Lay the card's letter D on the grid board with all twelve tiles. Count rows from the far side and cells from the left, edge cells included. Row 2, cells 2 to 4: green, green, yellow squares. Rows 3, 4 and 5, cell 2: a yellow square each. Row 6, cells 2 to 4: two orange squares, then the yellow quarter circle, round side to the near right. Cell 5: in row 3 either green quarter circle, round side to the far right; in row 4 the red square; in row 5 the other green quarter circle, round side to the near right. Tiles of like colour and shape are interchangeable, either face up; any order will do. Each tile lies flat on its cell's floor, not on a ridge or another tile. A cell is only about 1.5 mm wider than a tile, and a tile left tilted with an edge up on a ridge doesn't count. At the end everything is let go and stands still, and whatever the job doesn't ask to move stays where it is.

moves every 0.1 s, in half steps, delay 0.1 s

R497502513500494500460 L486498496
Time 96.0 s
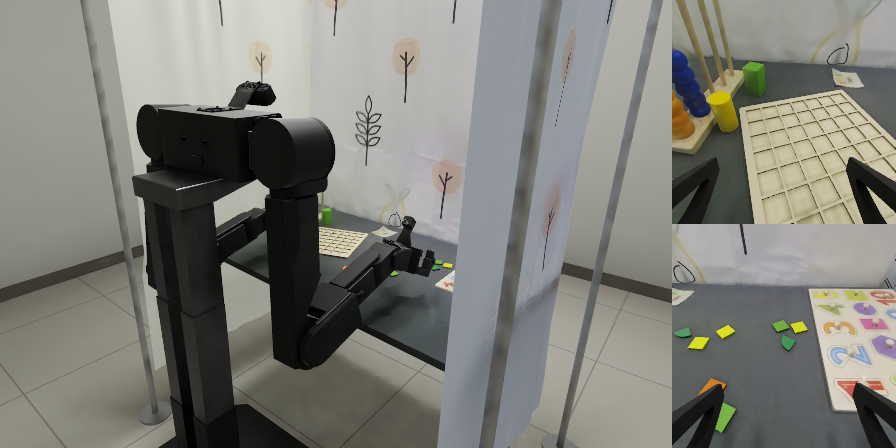C520 R553629533558535574578500438099e487630432 L468629604561533572577497437099e383629516

R492504528497486500460 L475494492498498501500
R486510546496476501460 L448492481495498504500
R486514558494468499473 L428488476495498507500
R492516540493478498489 L443486485
R493516535492480499500 L452478483500500503500
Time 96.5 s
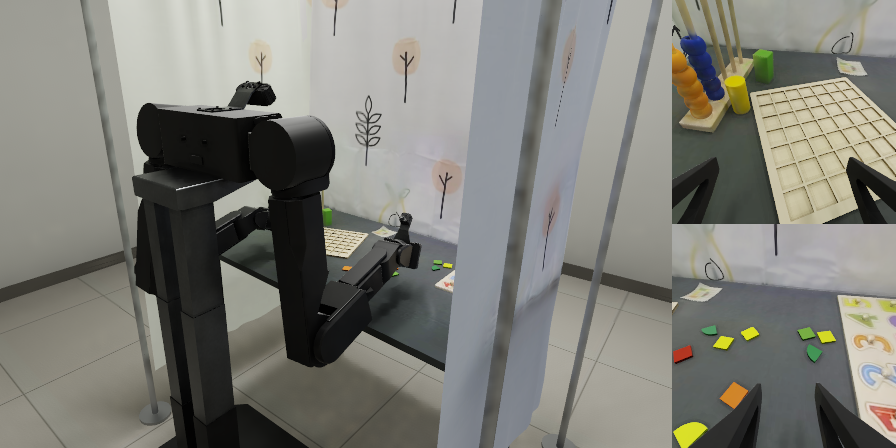C520 R551629541546535582587500451039e493629434 L459629600559538571578497438099e376628513

R483518543493474501500 L447476474498500504500
R489514546494476499500 L437478474501498507500
R489516546492474499500 L440476469498500507500
R478522552489466499500 L442466468498502507500
R490518537490478498500 L456470479
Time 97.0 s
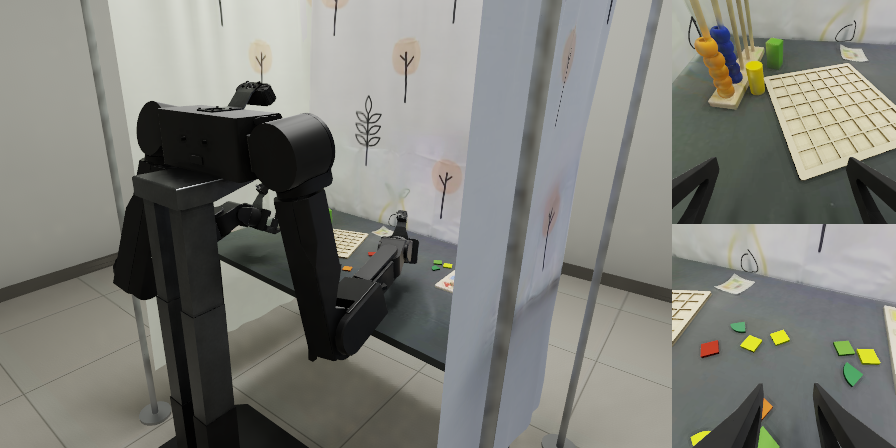C520 R546631551526538588596498472038e503627438 L447625593557544569578498437099e366625507

R494518534492478499500 L467478483503502503500
R479522544490468501500 L475480482
R484528550486464496500 L477484488
R490520550489464496500 L489492496
R489526543487464497500 L498494501
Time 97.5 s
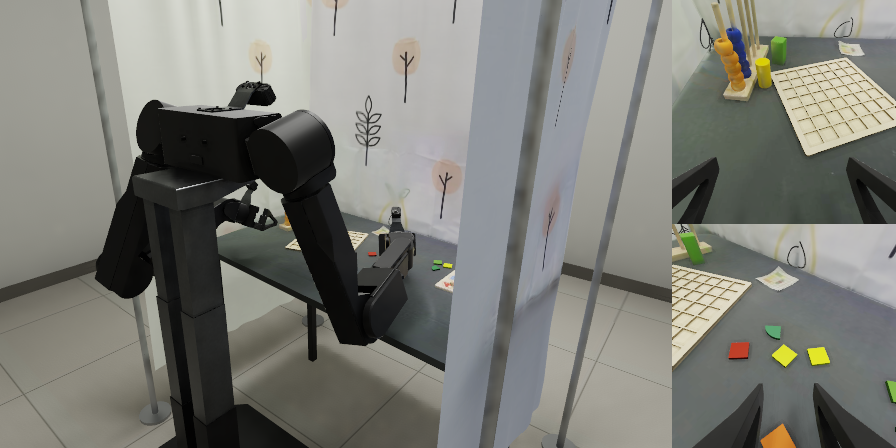C520 R540633563502543590600495500038e516622447 L441621589557545568577500436099e359621504

R491530539485466497500 L497494503
R491526539487466497500 L497494503
R492520540490466498500 L497494503
R496520539492466499500 L497494503
R498518538492466499500 L497494503
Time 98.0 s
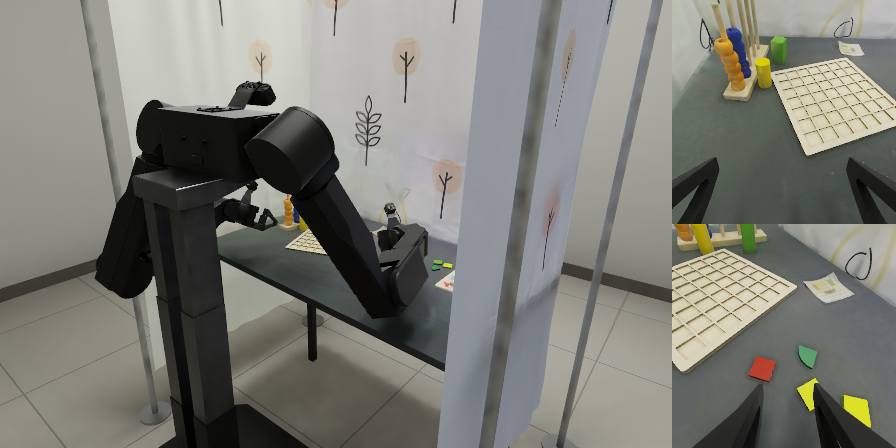C520 R534635574473548584594494534038e530612461 L441621589557545568577500436099e359621504

R503518534489466499500 L498496501
R503520534486466499500
R504520533483468498500
R497516531483468498500
R503516519486482499500
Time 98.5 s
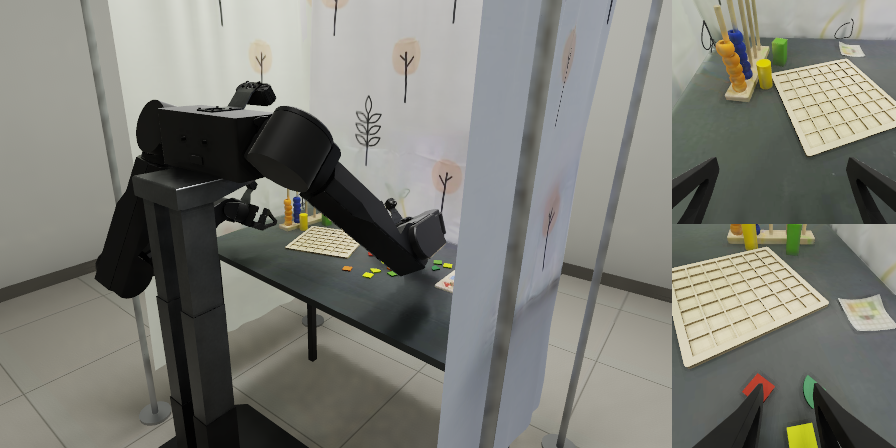C520 R533635583448551568577495563038e542595480 L440621589557545569577500436099e359621504

R512526505482490494500
R513532494482488491500
R510534494478488490500
R511516501485494489500
R512514498489500491500
